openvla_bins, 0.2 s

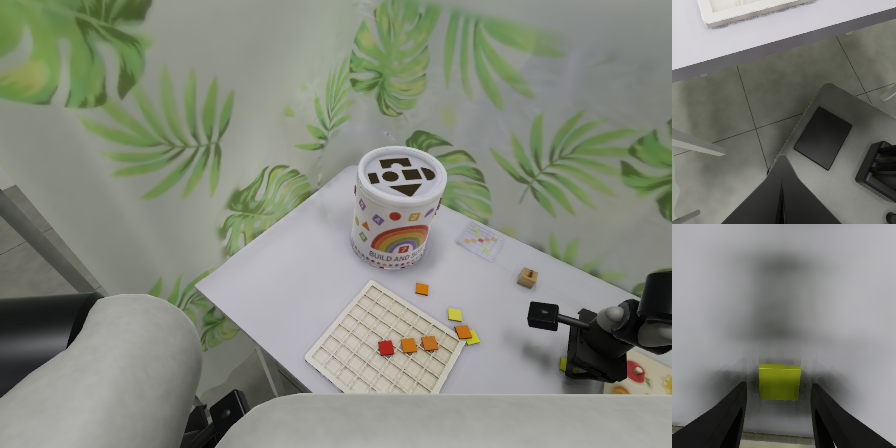R 425 249 593, 0 70 71, 50 -62 61, 40. L -131 326 510, 60 22 77, 53 61 -59, 0. Base. Camera 619, 0 -69 -72

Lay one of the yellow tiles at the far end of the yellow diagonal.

127 130 131 128 128 128 117 128 128 128 128 128 128 0 128 128 128
